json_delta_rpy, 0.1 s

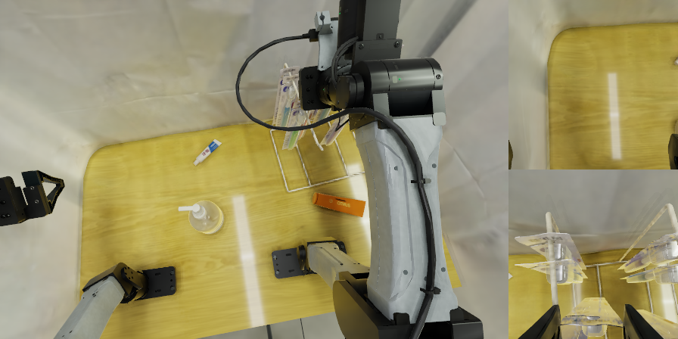R 325 -245 325, 63 1 -78, 1 -100 0, 41. L 191 279 327, 50 3 -86, 3 -100 -2, 98. Camera 39 -88 723, 32 -4 -95, -14 -99 -1

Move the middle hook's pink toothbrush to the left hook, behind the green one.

{"right": {"position": {"x": -0.1, "y": 6.0, "z": 0.0}, "rotation": {"roll": 0.0, "pitch": 0.0, "yaw": 1.0}, "grip": 0.38}}
